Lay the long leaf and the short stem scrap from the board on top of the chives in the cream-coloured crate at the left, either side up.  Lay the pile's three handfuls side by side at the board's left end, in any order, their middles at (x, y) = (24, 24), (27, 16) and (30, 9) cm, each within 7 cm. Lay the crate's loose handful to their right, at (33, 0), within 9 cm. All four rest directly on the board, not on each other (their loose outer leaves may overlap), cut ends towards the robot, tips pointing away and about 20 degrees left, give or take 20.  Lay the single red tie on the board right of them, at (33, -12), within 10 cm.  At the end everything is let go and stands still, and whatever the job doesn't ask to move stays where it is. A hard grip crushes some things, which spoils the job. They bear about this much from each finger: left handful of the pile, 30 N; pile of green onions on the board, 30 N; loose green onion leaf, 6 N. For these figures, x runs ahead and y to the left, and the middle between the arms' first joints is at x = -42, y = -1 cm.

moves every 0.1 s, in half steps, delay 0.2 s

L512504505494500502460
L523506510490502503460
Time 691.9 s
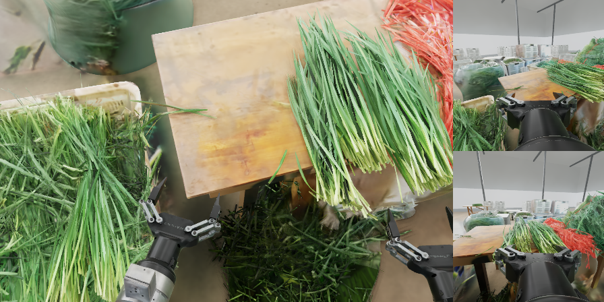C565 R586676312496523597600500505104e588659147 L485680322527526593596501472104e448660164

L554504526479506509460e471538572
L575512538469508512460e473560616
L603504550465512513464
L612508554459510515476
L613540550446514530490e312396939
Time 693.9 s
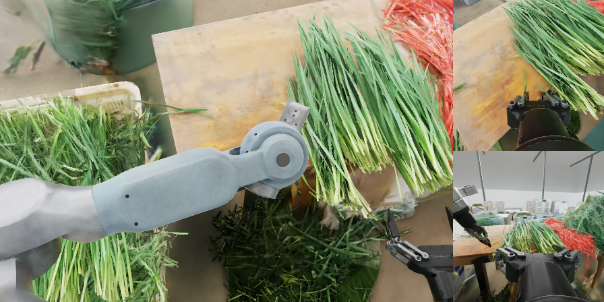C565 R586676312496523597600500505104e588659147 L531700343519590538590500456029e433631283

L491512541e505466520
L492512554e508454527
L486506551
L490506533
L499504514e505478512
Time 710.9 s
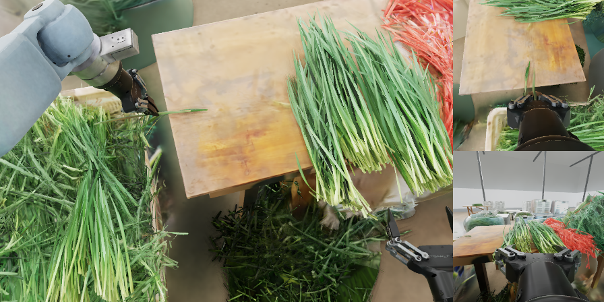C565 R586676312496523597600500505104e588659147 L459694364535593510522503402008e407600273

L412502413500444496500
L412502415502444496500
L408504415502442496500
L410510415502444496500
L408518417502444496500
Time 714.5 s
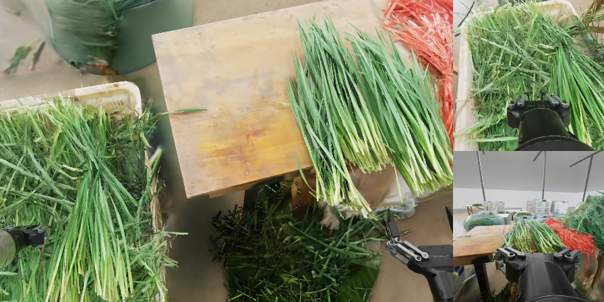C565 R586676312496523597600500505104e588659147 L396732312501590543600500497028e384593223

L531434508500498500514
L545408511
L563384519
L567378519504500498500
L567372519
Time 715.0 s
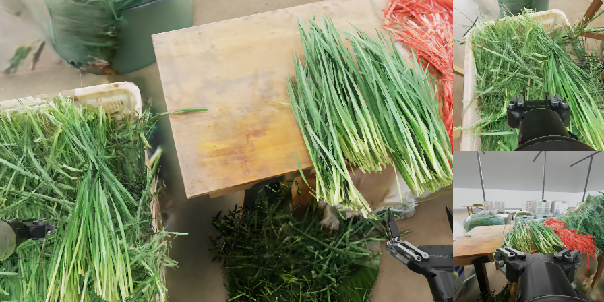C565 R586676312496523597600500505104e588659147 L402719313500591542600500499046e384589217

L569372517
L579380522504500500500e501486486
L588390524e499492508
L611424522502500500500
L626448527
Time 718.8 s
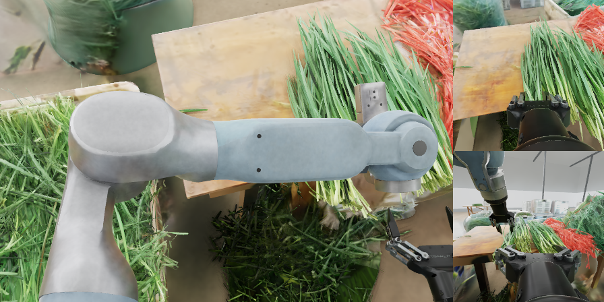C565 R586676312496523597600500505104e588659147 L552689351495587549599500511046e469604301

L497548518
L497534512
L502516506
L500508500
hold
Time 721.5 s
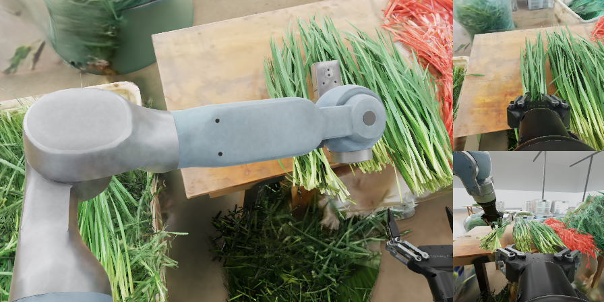C565 R586676312496523597600500505104e588659147 L533689362492587549599500516022e456601300

L381492537500494500490
L383492540502494498490
L381492539502494498490
L381494537502494500490
L383492540502494500490
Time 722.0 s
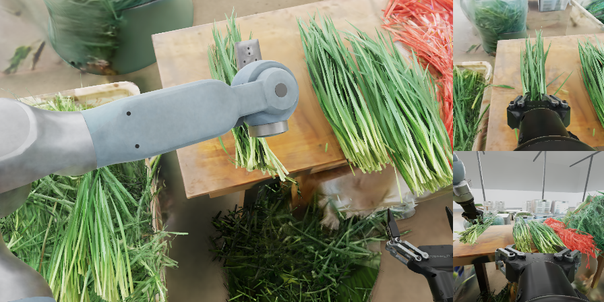C565 R586676312496523597600500505104e588659147 L502689371490587548598500520022e434599293

L401518535e452520468
L420540530e468534476
L461558511
L483552507
L502534504
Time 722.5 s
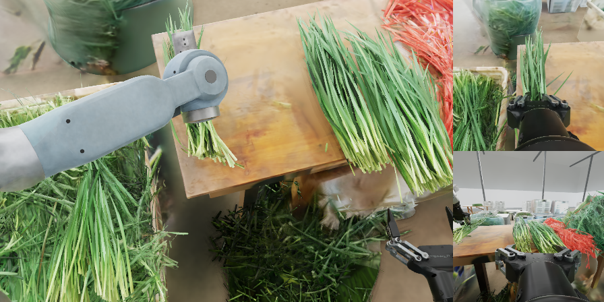C565 R586676312496523597600500505104e588659147 L478694378488587548597500523022e422602286

L504524502
L506508504
L504500504
L504498504
L504498504
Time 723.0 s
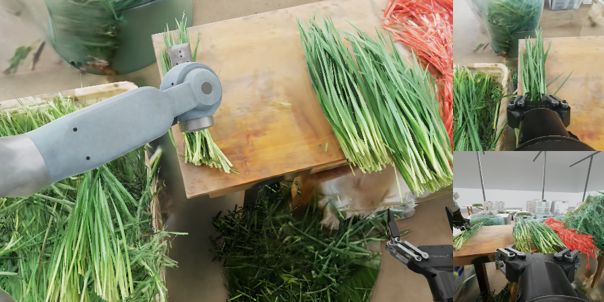C565 R586676312496523597600500505104e588659147 L477701379488587548597500524022e422605286

L504498504
L504498504
L504498502
L504498502
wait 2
L502500500500498500535
L502500500500498500535
L500500500500500500530
L496500500500500500512
L496500500
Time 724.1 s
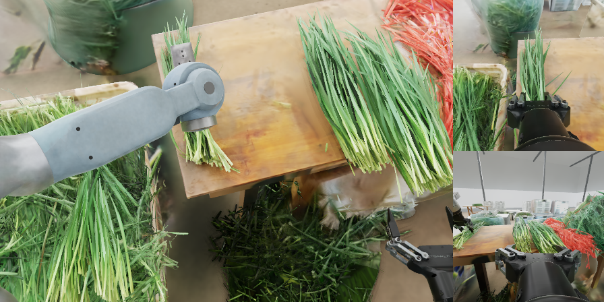C565 R586676312496523597600500505104e588659147 L478701379488587549597500524048e423605286

hold
hold
hold
R498492504492498499460 L500486494500500500540
R495482508486496497460 L501470490500500500540
R482466549478490494469e574544586 L506432478502500500539
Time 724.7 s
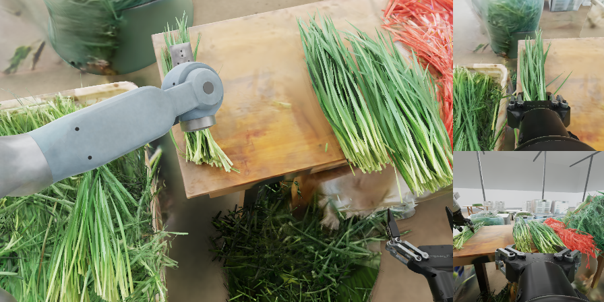C565 R586677312495525597600500505099e591659150 L477701379488587549597500524060e422604286

R470470584468488494488e649550659 L508402469502500500520
R459466617473486492500 L486408441504504498509
R453480625473486490500 L460432415504508498500e415484426
R458510631465486487500e720364807 L432472393504508500500e403500401
R467514644461488483500e650340812 L436492387504510498500
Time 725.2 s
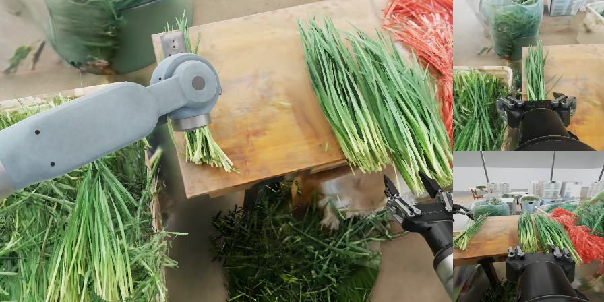C565 R579672327488545588599502513064e618662179 L474684369488586550597500523103e413598279

R483510653461490481500e585330789 L432504383504510500500
R485506657461492483500e537318765 L430504385504510500500
R493498646467494484500e508326721 L430506383502510500500
R500492634473496486500e485338681 L426506382502508500500
R509486599485500489500e479384617 L428504382502508500500
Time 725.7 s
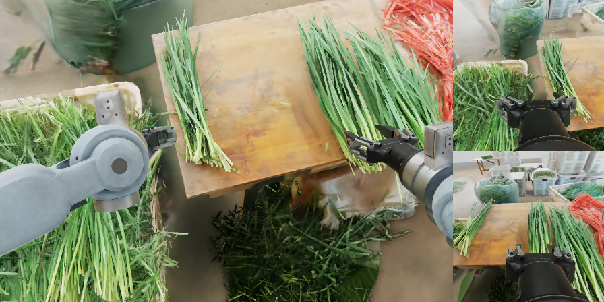C565 R565677352480568570597503525064e644637233 L454681343491583555599500517103e392596249

R514488561495502492500 L426506382502508500500
R505502518 L428508384504508500500
R500502506e503464512 L426514384502508500500
Re507454511 L432544389500506500500e521428373
R506496504 L435568399502504500500e524422424
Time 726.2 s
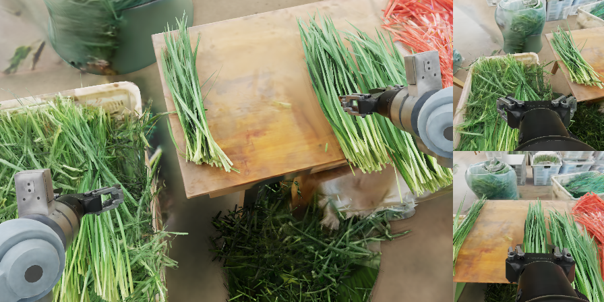C565 R564676368483576562597500526064e641616256 L434681316495580560600500509103e384589210

R504496502 L450602416498506500500
Re504466506 L459622433
Re503454508 L469612452498502500500
R504496502 L477594460
L482564473
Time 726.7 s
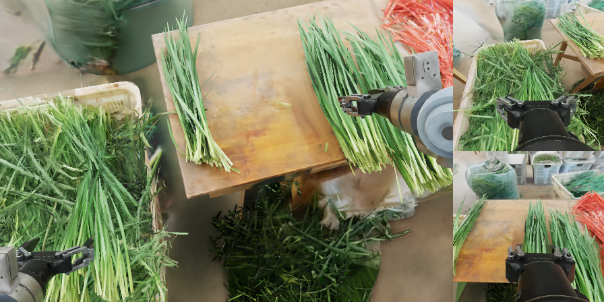C565 R564676368483577562597500526064e642609258 L422700298498578562600500504103e386579197

Re501458508 L489542481e496506534
Re501458508 L497520492e496500522
R504498502 L500510496
hold
hold
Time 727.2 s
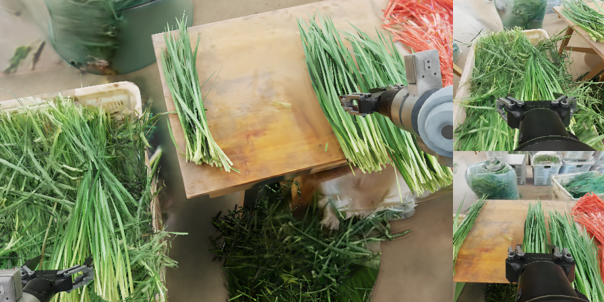C565 R565675368484576562597499526064e642603259 L419712293498579562600500504103e385581205

hold
hold
hold
hold
hold
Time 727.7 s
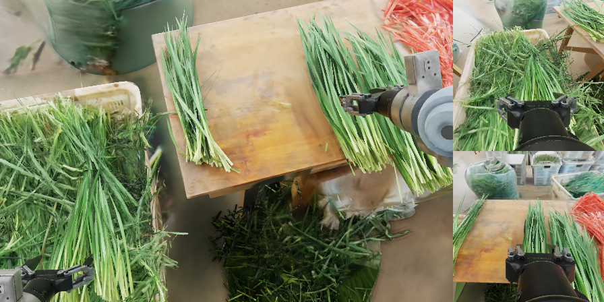C565 R565676368484576562597500526064e642603259 L419712293498579562600500504103e385581205

hold
R497510508
R497522514
R494550530500498500500
R493574538e467506534
R497576536e465502534
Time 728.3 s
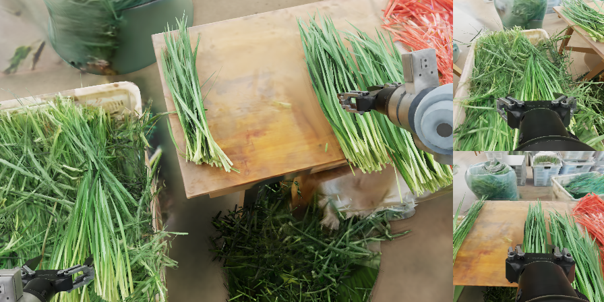C565 R564677371483576563596500526064e640603261 L419712293498579562600500503103e385581205

R504562532498500498500
R504540524
R503536510
R500522502
R498510500e496494506
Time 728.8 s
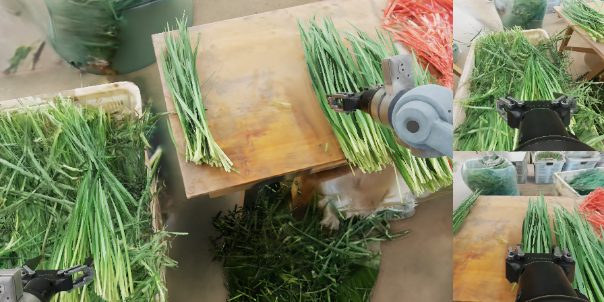C565 R562691379482576562596500527064e634605267 L419712293498579562600500503103e385581205

R500506498e498492504
hold
hold
hold
hold
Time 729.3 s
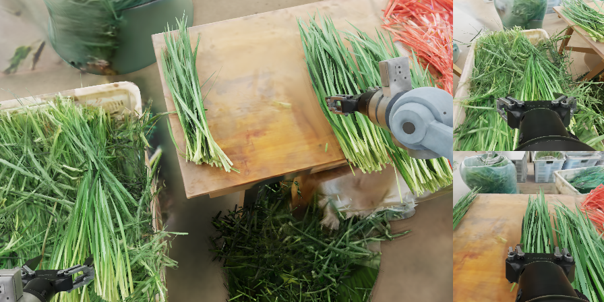C565 R562693379483577562596500527064e633605268 L419712293498579562600500503103e385581205

R500500500500500500460
R500500500500500500460
R500500500500500500460
R500500500500500500464
R500500500500500500474
R500500500500500500478
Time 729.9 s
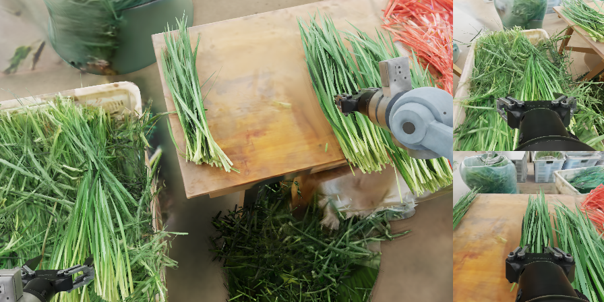C565 R562693379483577562596500527024e633605268 L419712293498579562600500503103e385581205

R498500500500500500478
R498484500500500500478
R496470502
R478436504
R463410507
R415426510
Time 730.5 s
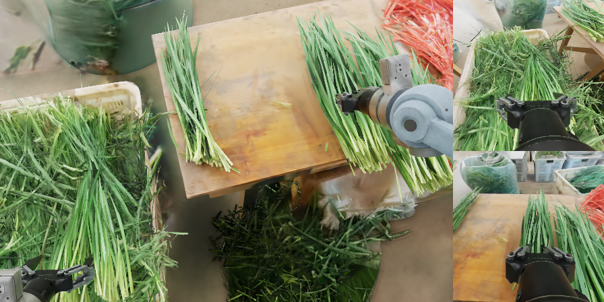C565 R562690378483577561596500527022e632604269 L419712293498579562600500503103e385581205

R379460511e434486553
R357490506500500502490e413498562
R373492513
R377494513
R373498513502504500490
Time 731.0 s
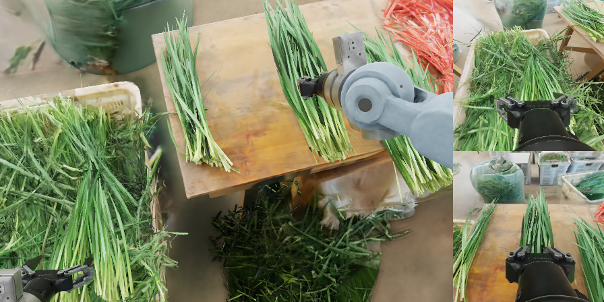C565 R537680380483577561596500526022e619600278 L419712293498579562600500503103e385581205

R371502511
R373502511
R397524511
R419546510
R463562507
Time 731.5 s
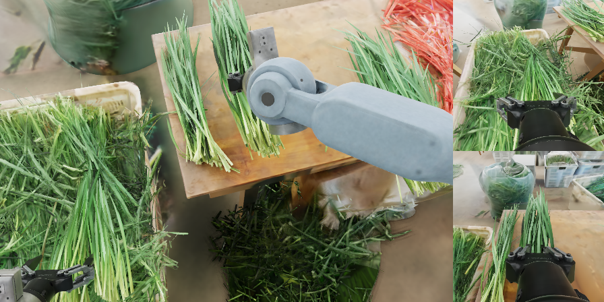C565 R504680382483576562597500526022e594604288 L419712293498579562600500503103e385581205

R490562503e472546494
R508546505e490538493
R500534498
R494512500
R498504500
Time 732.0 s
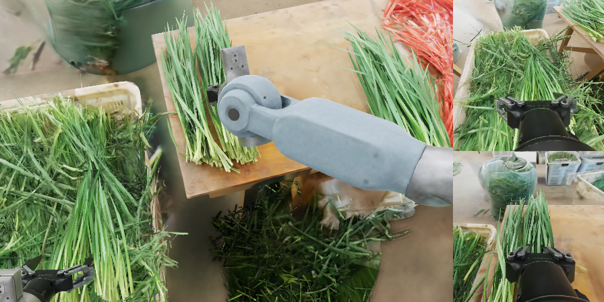C565 R497692383484576563597500525022e583612289 L419712293498579562600500503103e385581205

hold
hold
R500500500500502500533
R500500502500502500533
R498502500500502500528
R500504498498500500510
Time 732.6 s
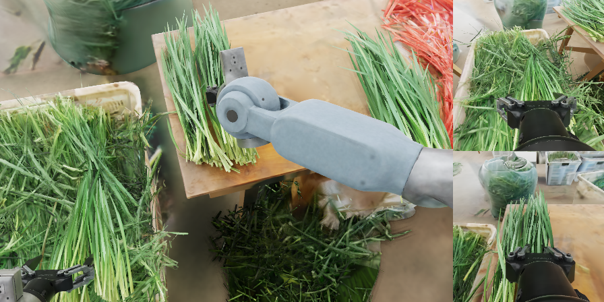C565 R496693383484576563597500524035e583613288 L419712293498579562600500503103e385581205

R500504498
hold
hold
hold
hold
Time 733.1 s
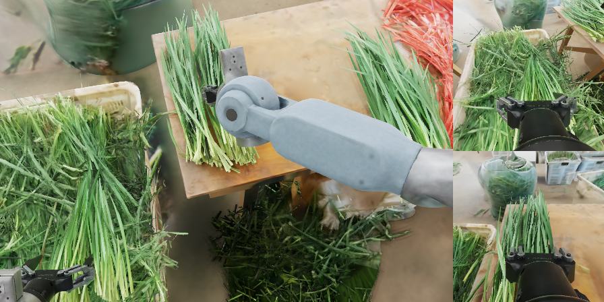C565 R496693383485577562597500524053e583613288 L419712293498579562600500503103e385581205

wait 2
R500486496500500500534
R503472490500500500534
R509432483502500500525
R514400475502500500508
R548402469
R583424468
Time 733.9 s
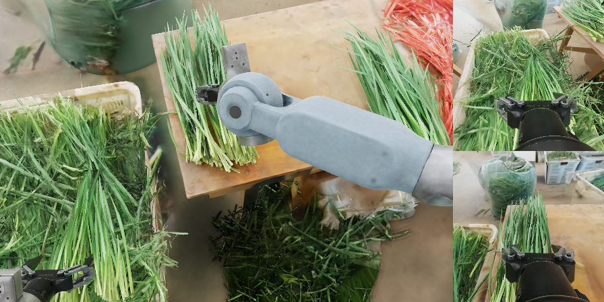C565 R498686380485577562597500523086e588610288 L419712293498579562600500503103e385581205

R620464473502502498500
R620484475e613496458
R624500473e612502450
R624504473500502502500
R624504471
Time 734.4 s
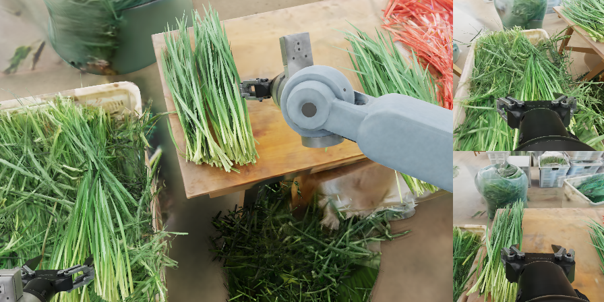C565 R523674374486576563597500522087e612604282 L419712293498579562600500503103e385581205

R624506471
R628508473500502498500
R628504475
R628504475
R632502478500502500500
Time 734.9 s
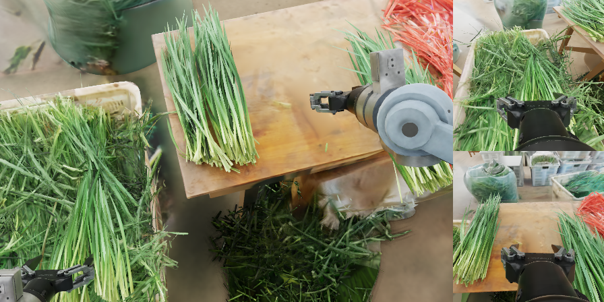C565 R555675368486576563598500520087e636602265 L419712293498579562600500503103e385581205

R628500477
R624498479
R603500483500502498500e536474440
R585500486e525474454
R557496494
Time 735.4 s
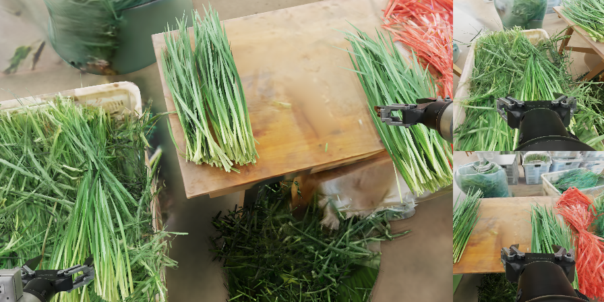C565 R587676363487577563598501520087e651599246 L419712293498579562600500503103e385581205

R544496497
R520498499
R510498501
R502496500
R502496500
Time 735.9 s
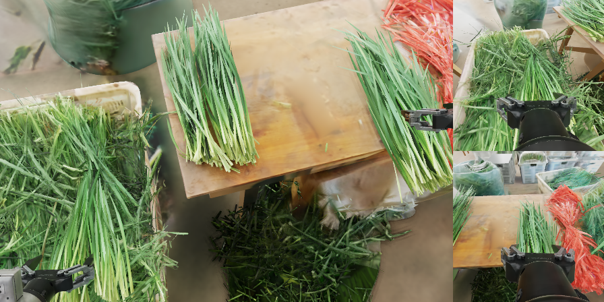C565 R597676361488577563598500519087e655596239 L419712293498579562600500503103e385581205

hold
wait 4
R499516508
R499530516
R494564530
R493590540
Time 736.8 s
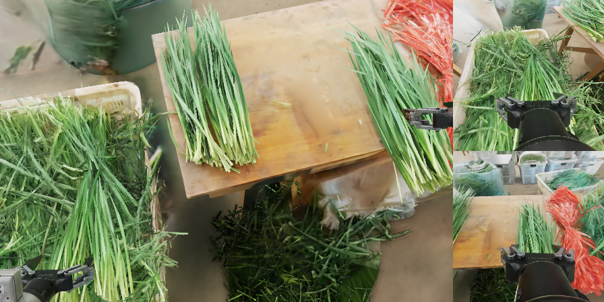C565 R598677362488576564598500519087e654596241 L419712293498579562600500503103e385581205

R493596538
R498586532
R500560524
R501544514
R504522506e491498511
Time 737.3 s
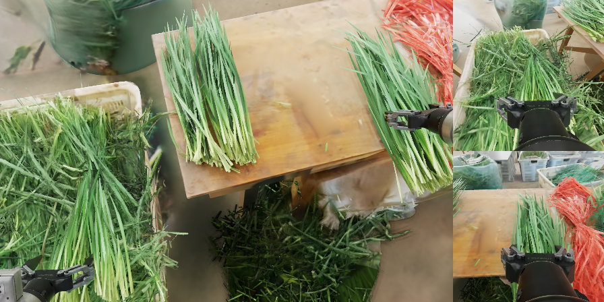C565 R595694371488576564598500519087e649602250 L419712293498579562600500503103e385581205

R500512500e495494508
hold
R498496506
hold
hold
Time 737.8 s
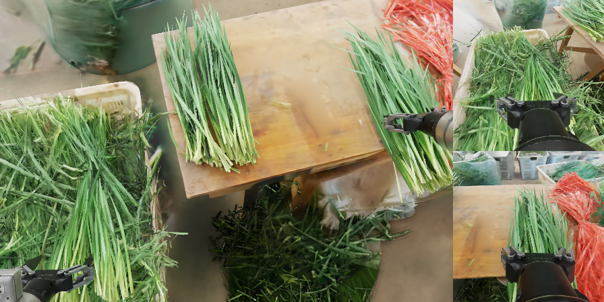C565 R596699372488577563598500519087e647603253 L419712293498579562600500503103e385581205

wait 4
R500500500500500500460
R500500500500500500460
R500500500500500500460
R502500500500500500460
R502500500500500500460
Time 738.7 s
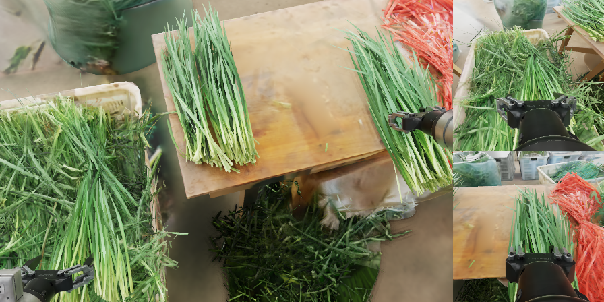C565 R595699372487576563598500519056e647603253 L419712293498579562600500503103e385581205

R502500500500500500460
R502500500500500500460
R500486500500500500460
R498472502
R479438507
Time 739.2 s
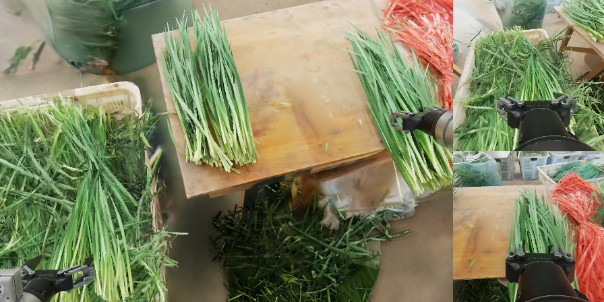C565 R595698372487577563598500519050e647603253 L419712293498579562600500503103e385581205

R457410515
R410424528
R377460533
R355490530
R369494535
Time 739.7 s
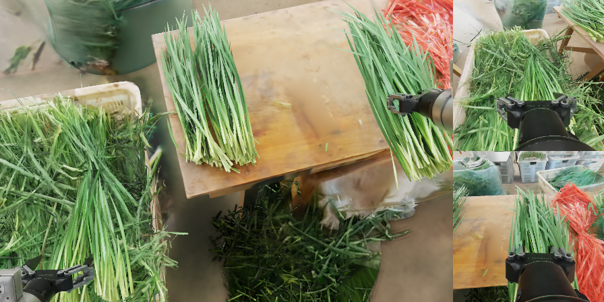C565 R586686375489577563598500518050e644599257 L419712293498579562600500503103e385581205

R373498533
R371500533
R371500535
R373500535
R375498535500498500490
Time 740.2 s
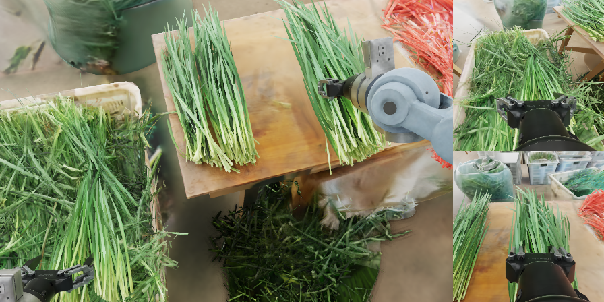C565 R552685383488577563598500520050e625603274 L419712293498579562600500503103e385581205

R375500535
R398524529
R418548524
R459564513
R486562505
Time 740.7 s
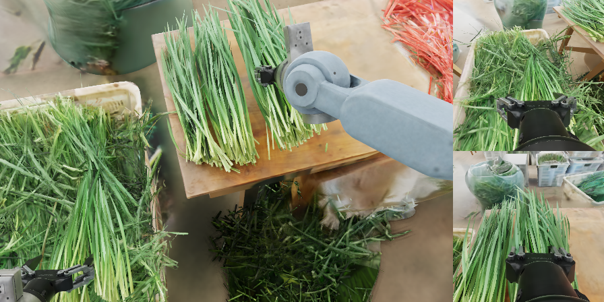C565 R522687391487576563598500521050e601607286 L419712293498579562600500503103e385581205

R504548502
R500532500
R494514500
R494506498
R494502498
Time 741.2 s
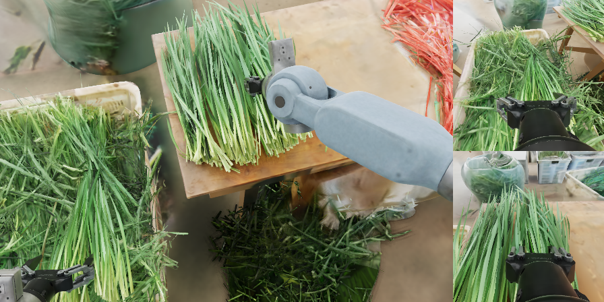C565 R519698392487577563598499520050e593613287 L419712293498579562600500503103e385581205

R494502498
R494504498
R494504496
R496502496
R496502496
R498502496
R498502498
hold
R498502500500500500520
R498502500500500500520
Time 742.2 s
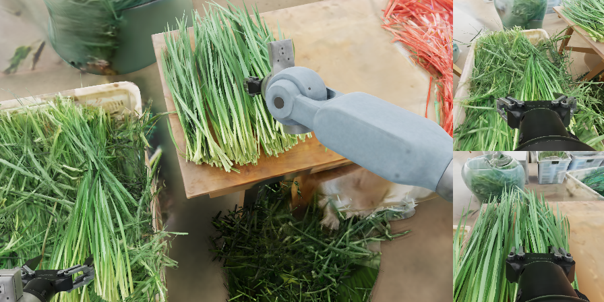C565 R518698392487576563598500520050e593613287 L419712293498579562600500503103e385581205

R498502500500500500517
R504498502500500500506
R504498502
R504498502
hold
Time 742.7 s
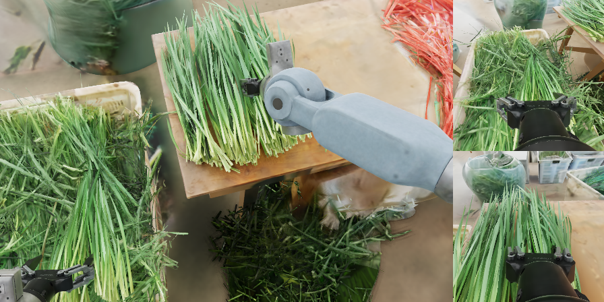C565 R518699392487577563598500521069e593613287 L419712293498579562600500503103e385581205

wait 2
R502484498
R502468494
R503426486
R500396478
R520380477502502502500
R538384473500504502500
R586428478496510500500
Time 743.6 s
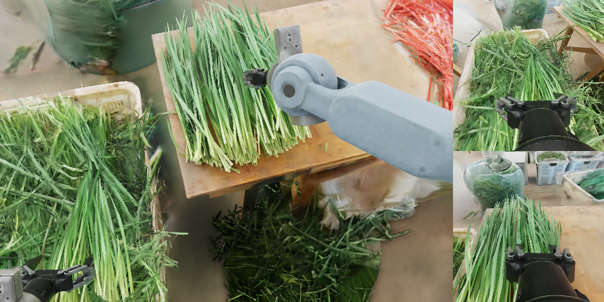C565 R521684389488577562598500519069e600607286 L419712293498579562600500503103e385581205

R611464486494512500500
R631494489490516499500
R631494493490516501500
R629494493492516501500
R633496494492518499500
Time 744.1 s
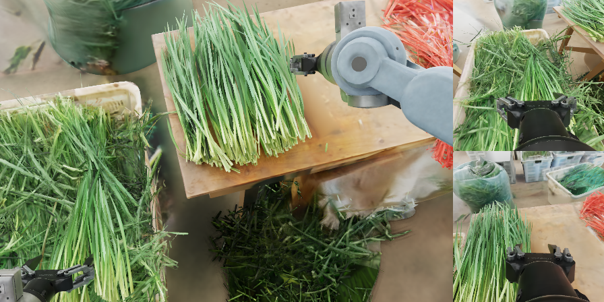C565 R546673385494581559600501508069e617599280 L419712293498579562600500503103e385581205

R631496493492516499500
R631494493492516499500
R637496496492518501500e545472465
R635496496492518501500e536470469
R639510496490518497500
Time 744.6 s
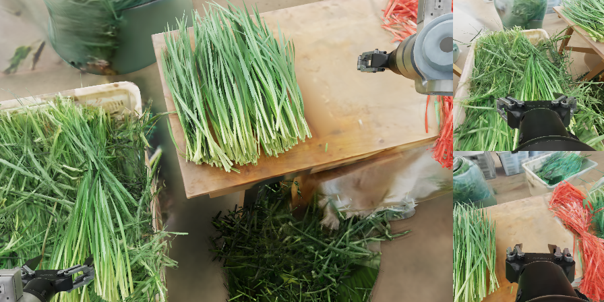C565 R580672382502585552600502494069e631596271 L419712293498579562600500503103e385581205

R635524494490518499500
R609562494492516499500
R593594493492516499500
R557606488492512499500e491522507
R541590491494510500500e487514511
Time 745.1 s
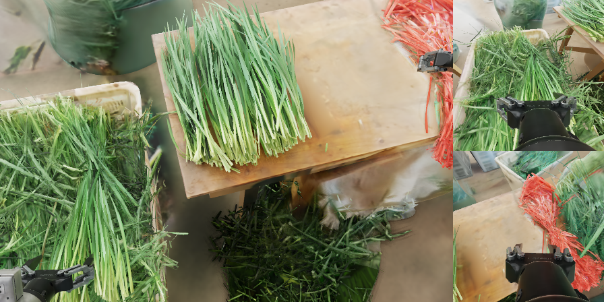C565 R610679382509589545598501479069e638594265 L419712293498579562600500503103e385581205

R522560496
R516540497
R508520499
R502510498e496494504
R498504498e496492504
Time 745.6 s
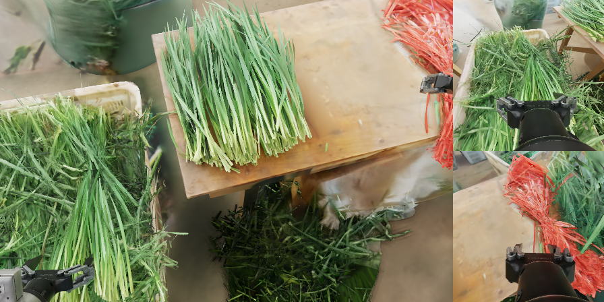C565 R618695380511590542597500474069e636598266 L419712293498579562600500503103e385581205

hold
R498498502
hold
hold
R498506500500500500460
R498512500500500500460
